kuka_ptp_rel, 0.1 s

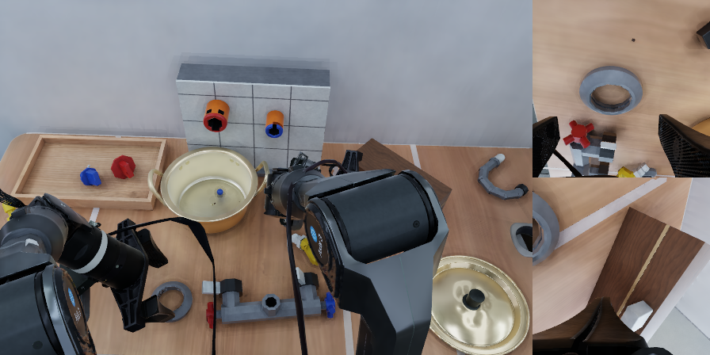R joints 19 102 -46 -68 51 8, 350 -175 61, 45 -59 -67, 76 -16 64, 0. L joints 25 77 -29 -31 58 -61, 183 137 54, 15 -43 -89, 95 31 1, 87. Camera -133 -41 702, 64 4 -77, 6 -100 0

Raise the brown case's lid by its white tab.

R: PTP_REL {A1 -1.25, A2 1.22, A3 0.15, A4 -2.05, A5 -1.35, A6 1.12}
L: PTP_REL {A1 0.17, A2 -0.08, A3 0.06, A4 0.02, A5 -0.07, A6 0.00}
L: GRIP(88.4)
